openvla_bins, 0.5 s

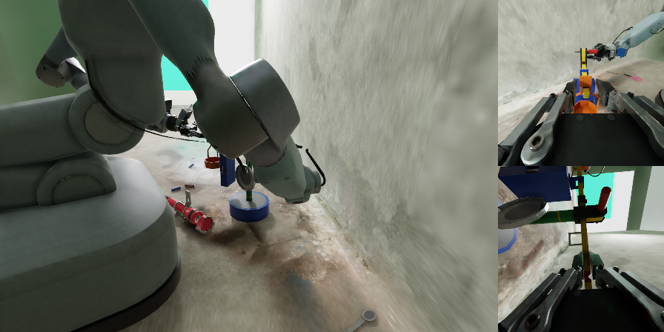R 75 -60 926, -13 -36 92, 0 -93 -36, 12. L -155 -119 1033, 88 33 -34, -44 32 -84, 36. Camera 558, 0 -93 -36

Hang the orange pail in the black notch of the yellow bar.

128 128 128 128 128 128 0 116 135 137 127 127 127 79
